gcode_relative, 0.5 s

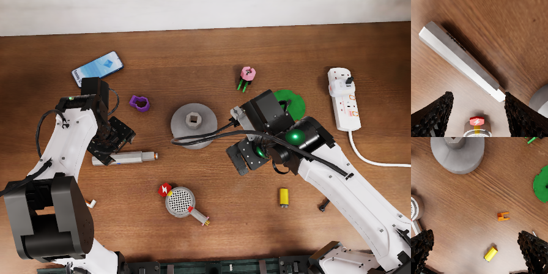R 279 -86 177, 29 18 -94, 51 -86 0, 93. L 320 251 81, 0 -7 -100, 75 -66 4, 62. Camera 33 24 906, 35 0 -94, -4 -100 -1

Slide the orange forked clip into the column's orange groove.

T1 G91 G1 X0.0 Y0.0 Z0.0 A0.0 B0.0 C0.0 S93.2
T2 G91 G1 X-1.5 Y-7.5 Z-6.5 A-1.1 B3.2 C30.4 S62.4
